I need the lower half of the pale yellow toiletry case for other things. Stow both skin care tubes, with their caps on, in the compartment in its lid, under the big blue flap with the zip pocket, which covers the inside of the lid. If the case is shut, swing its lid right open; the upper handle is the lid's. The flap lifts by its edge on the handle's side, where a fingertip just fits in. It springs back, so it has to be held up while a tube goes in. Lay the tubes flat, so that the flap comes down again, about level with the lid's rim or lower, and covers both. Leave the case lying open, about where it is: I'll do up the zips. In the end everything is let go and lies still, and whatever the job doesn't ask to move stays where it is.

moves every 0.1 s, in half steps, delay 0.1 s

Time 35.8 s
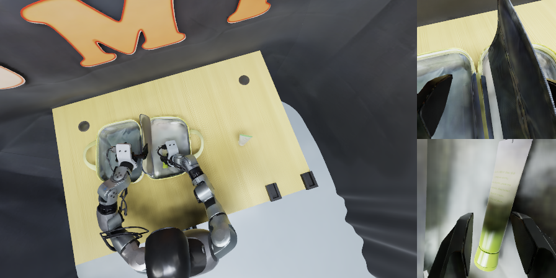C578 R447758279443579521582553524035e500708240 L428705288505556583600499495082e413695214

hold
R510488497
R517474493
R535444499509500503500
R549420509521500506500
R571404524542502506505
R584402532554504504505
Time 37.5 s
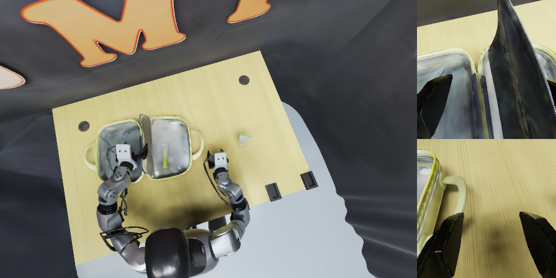C578 R517736286488547587599511508054e538726211 L428705288505556583600499495082e413695214

R648510509536542480519
R642524511538540480519
R607544512538530482517
R573554512539520485508
R543548509532510488506
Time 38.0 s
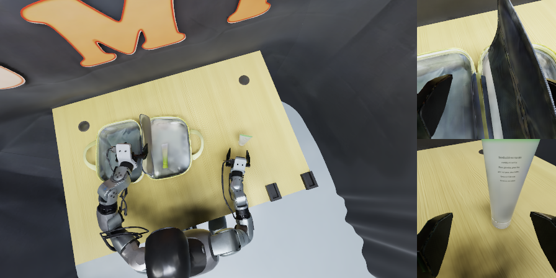C578 R541744288516524596598503483078e539727199 L428705288505556583600499495082e413695214

R528538504522506489500
R519516500512502490500
R515506495506502494500
R511498494
R509498495
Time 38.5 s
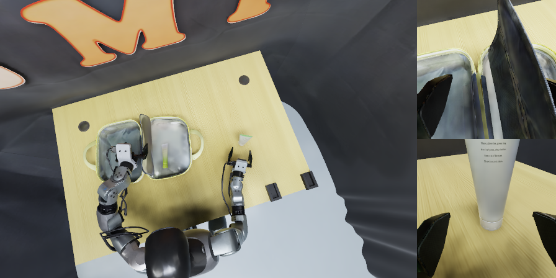C578 R544748289519514597598501481081e535729199 L428705288505556583600499495082e413695214

R509500495
R509500495
R509500495
R507500496
R506500498
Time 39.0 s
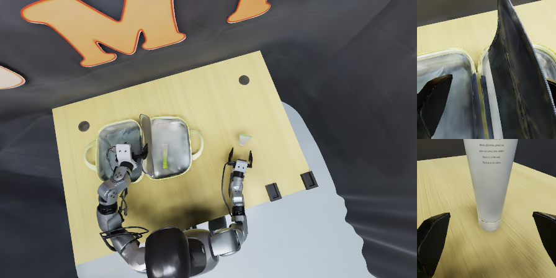C578 R545748289519513597598500480081e535729199 L428705288505556583600499495082e413695214

hold
hold
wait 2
R504502518504500499500
R506506538508500498500
R511510560510502497494
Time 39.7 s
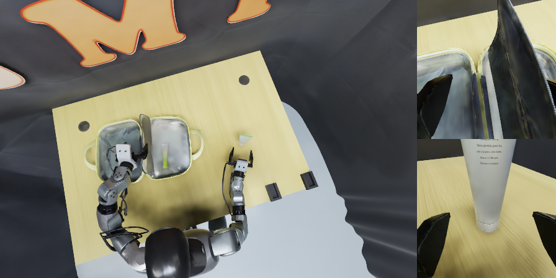C578 R545748292519511598598500481081e534729203 L428705288505556583600499495082e413695214

R516514569510502497494
R514514558504502499488
R515516539499502498488
R508510518497500499488
R501504510500500500488
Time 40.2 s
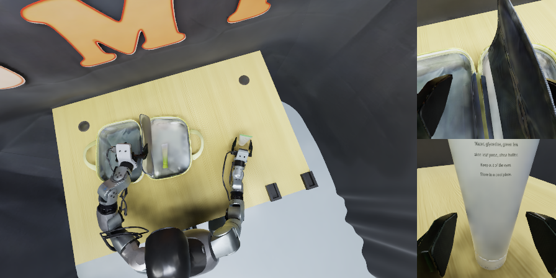C578 R548751303521507598598500479063e531728216 L428705288505556583600499495082e413695214

R497498505501498502488
R496496506503498501488
R493496504503498501488
R497496503503500501488
R497496503500500500488
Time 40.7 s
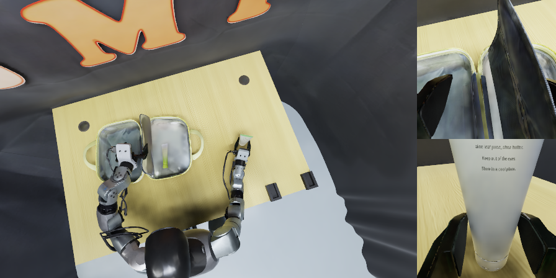C578 R548751304520507598598500480045e531727217 L428705288505556583600499495082e413695214

R495496504500500500488
R495496504500500500494
R497496503502500499494
R496476501501498502494
R494456500500498500504
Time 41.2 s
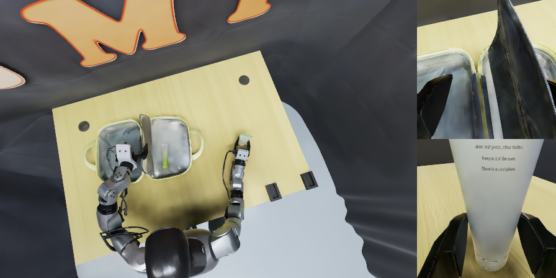C578 R547751304520508598598499480044e533727216 L428705288505556583600499495082e413695214

R473420496492494502500
R456396493482490504500
R451408492483488505500
R458434493485488505500
R483474493490496503500
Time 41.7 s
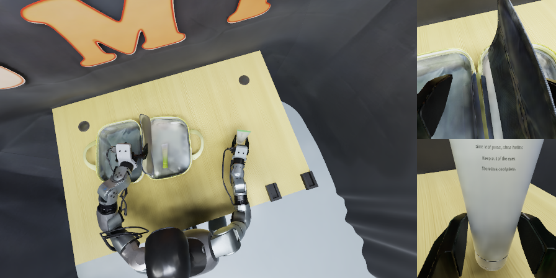C578 R540734303513517598599499487044e538726211 L428705288505556583600499495082e413695214

R499488496
R506494498
R508494499
R506494500
R506494500
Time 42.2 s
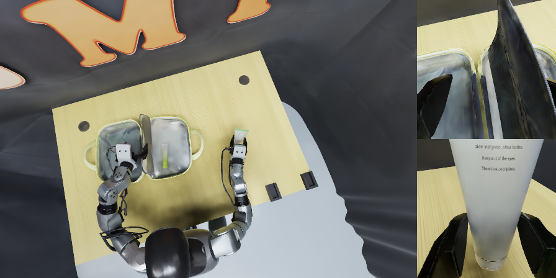C578 R539733302512520597599499488044e539725212 L428705288505556583600499495082e413695214

R506494500
R504496499
hold
hold
hold
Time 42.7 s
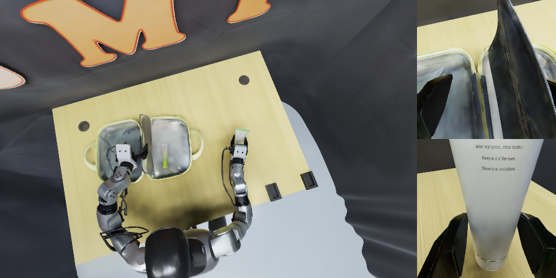C578 R540732302513519597599499487044e539726212 L428705288505556583600499495082e413695214

hold
R484496495499494509506
R468490491497490518500
R424480480491476537500
R390472470485468551500
R360466463473460553500
R347466463467454546500
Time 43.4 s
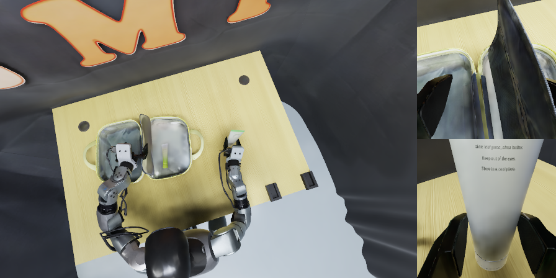C578 R524727298493527596597526500044e535726215 L428705288505556583600499495082e413695214

R339474463460452532500
R339486461454452519500
R337502464450454501500
R340520465448456487500
R348552465442462470500
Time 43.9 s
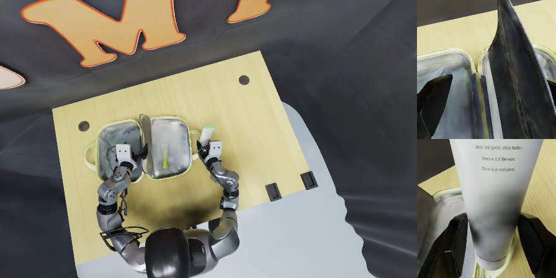C578 R490721293461550577589542518044e522721230 L428705288505556583600499495082e413695214

R354576463438466457500
R385610455438476444500
R413630450442484437500
R452630456457496444500
R474616466471502455500
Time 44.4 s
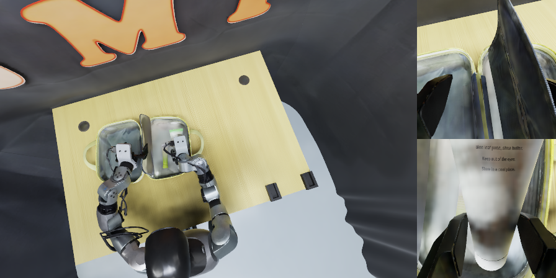C578 R466741284476588541597518519044e505711239 L428705288505556583600499495082e413695214

R489582480488500475500
R494552494498498486500
R493532504503496495500
R492532509
R492530507501496496500
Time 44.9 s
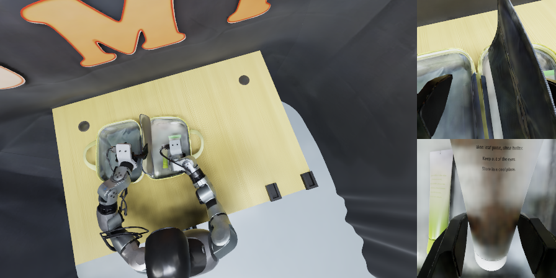C578 R465754283485592536598510515045e501710239 L428705288505556583600499495082e413695214

R491530505501494496500
R492526502501494497500
R491524499501494497500
R493512498503496497514
R495506497501496496513
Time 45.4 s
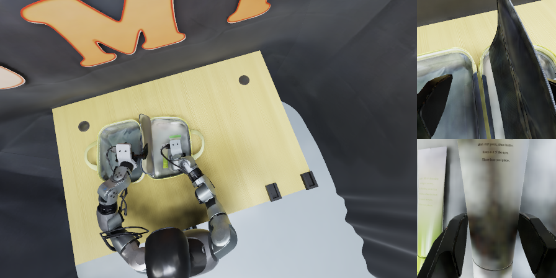C578 R464760284486592536598509515049e500708239 L428705288505556583600499494082e413695214

R492500496501494497508
R494500496501494496500
R492498496501494497500
R492498496
R495498497
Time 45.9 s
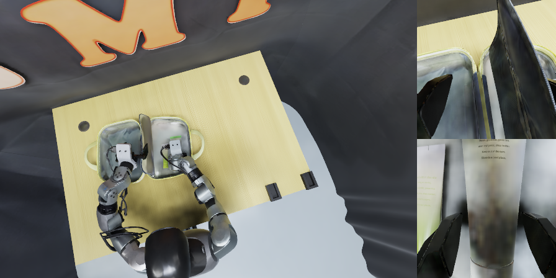C578 R464760283486592536598509516056e500708239 L428705288505556583600499494082e413695214

hold
hold
hold
hold
R503482495
R505464488
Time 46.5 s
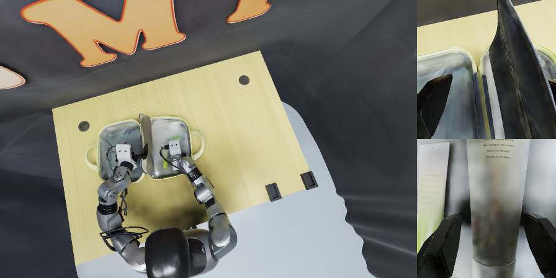C578 R464760283487592536598507518056e501709239 L428705288505556583600499495082e413695214

R507426496513490506500
R513402506527478512500
R536392516545466517500
R556396518555462522500
R588410512557464522500 L517504501499500504500
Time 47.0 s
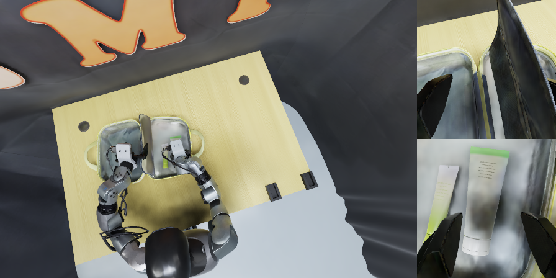C578 R472742287475581553594507533056e513713236 L428705288505556583600499495082e414695215

R606420504553466521500 L535506504499500509500
R617434492543470516500e669486452 L571510505499500515500
R623440490535474512500e661464434 L592514506498500521500
R610446490526480510500 L600530506498498526500
R599450494522484510500 L592540506497492530500
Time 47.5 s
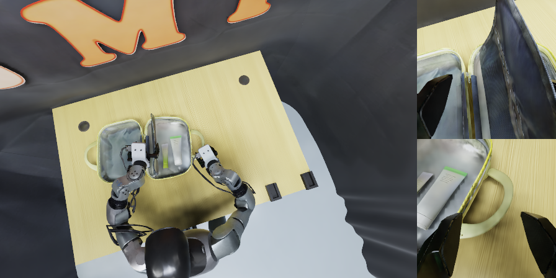C578 R500732286457562566585502553056e543712228 L443709289497557582599511495082e422698220

R574456502517490507500 L583556505498486532500
R554466506514496504500 L575564505498482532500
R530474507509500503500 L552568504494478527500
R521486506506502500500 L539572502490478520500
R514490506 L528576502485478513500
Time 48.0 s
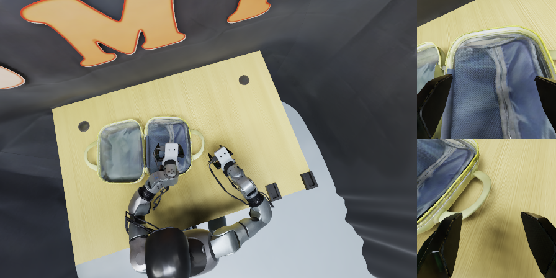C578 R509726285450555567581502559056e554707219 L460722290478559577595530504082e438704227

R514494504 L523580501483478507500
R514496504 L519572500487484500500
R514496504 L520560502492490496500
R511496503 L513520500507498483500
R508498504 L508484498519504475500
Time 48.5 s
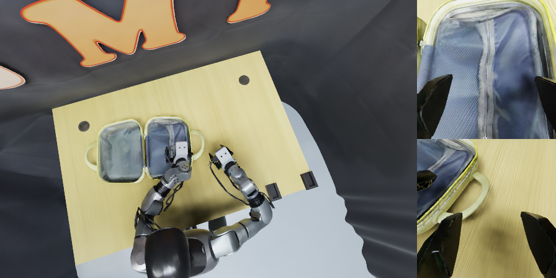C578 R511726286451555568582501558056e554707219 L464736290470566569595529512082e444707226

R504498501 L494442481528514468500
R503500501 L492418467530520467500
L497426465523520474500
L508444472517518480500
L512470484507512489500
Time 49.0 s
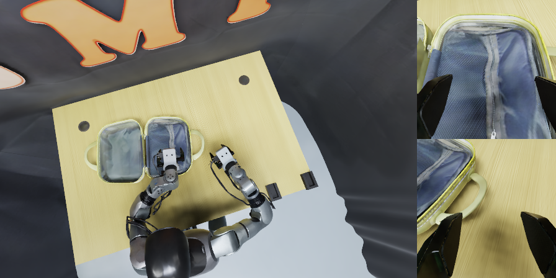C578 R511726286452554569582500557056e554707219 L460724285488557581599509508082e433712222

L508488491503506495500
L510498497
L506498498
L506500498
L506500498
L506500498
L504500499
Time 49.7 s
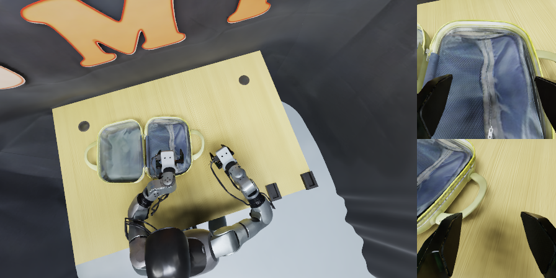C578 R511726286452554569582500557056e554707219 L460723284491556582600507506082e432712221

hold
hold
hold
hold
hold
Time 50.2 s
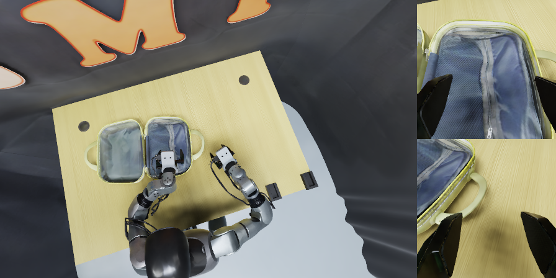C578 R511726286452555569582500557056e554707219 L460723284491556582600507506082e432712221

hold
hold
hold
hold
hold
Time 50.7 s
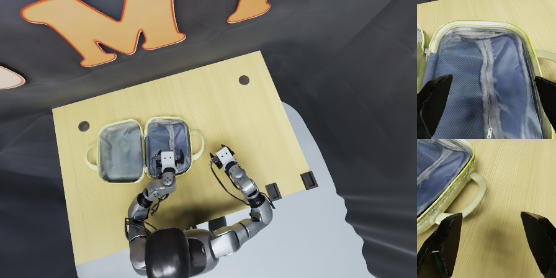C578 R511726286452555569582500557056e554707219 L460723284491556582600507506082e432712221

hold
hold
hold
hold
hold
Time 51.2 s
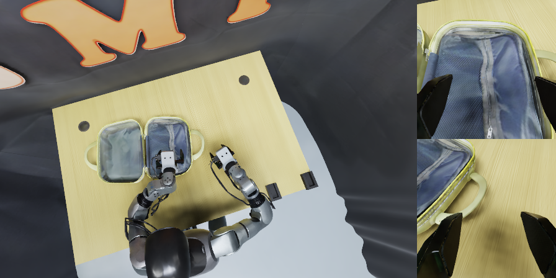C578 R511726286452555569582500557056e554707219 L460723284491556582600507506082e432712221

done
